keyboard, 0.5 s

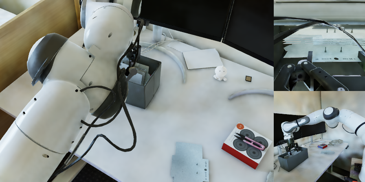R -63 802 857, -11 97 -21, 90 0 -43, 80. Camera 915, 0 74 67, 100 0 0

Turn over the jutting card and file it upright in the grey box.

> x13
